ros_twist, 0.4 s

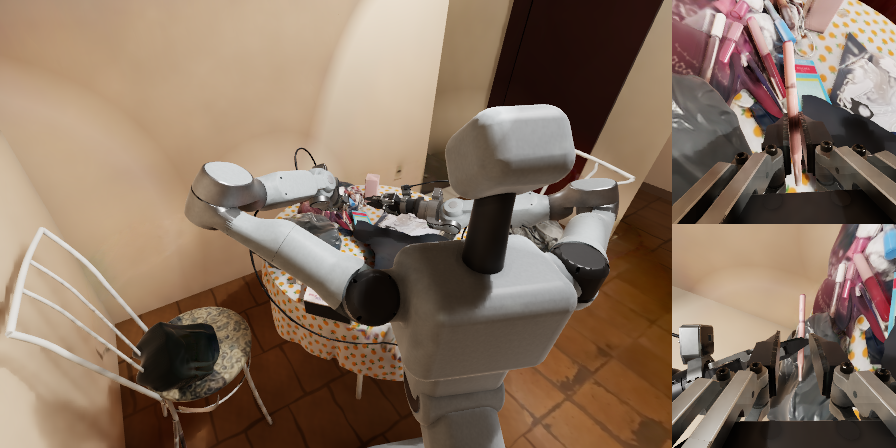R 566 83 169, 58 80 -17, 24 -37 -90, 26. L 586 166 125, 58 -35 -73, -19 -94 30, 8. Camera -443 329 821, 80 -11 -59, -13 -99 -1

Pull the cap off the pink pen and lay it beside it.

right_twist: {linear: {x: 0.019, y: 0.044, z: 0.001}, angular: {x: 0.05, y: 0.04, z: 0.00}}
right_gripper: {position: 0.026}
left_twist: {linear: {x: -0.027, y: -0.008, z: 0.024}, angular: {x: -0.32, y: 0.08, z: -0.06}}
left_gripper: {position: 0.000}
